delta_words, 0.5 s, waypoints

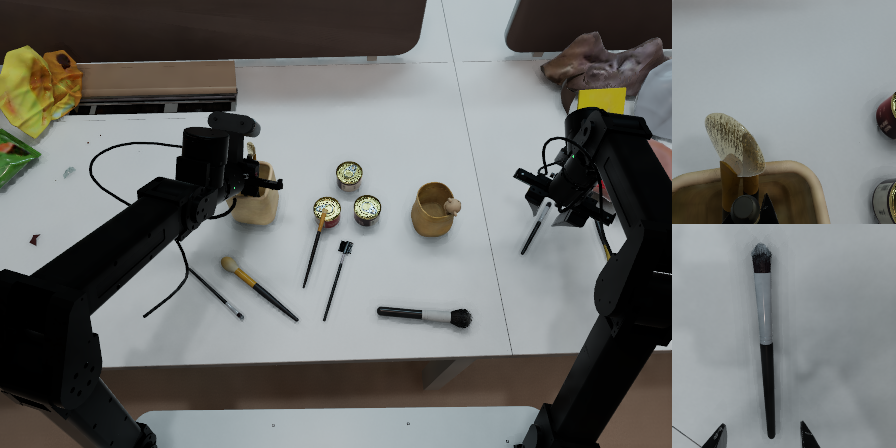R 381 789 413, -1 100 -1, 83 0 -56, 32. L -152 726 480, 26 68 68, 96 -10 -27, 6. Camera 849, 0 89 45, 100 0 0

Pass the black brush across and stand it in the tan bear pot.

R left 1 down 45 near 1 tipaway 0 open 1 L right 0 tipaway 0 open 14
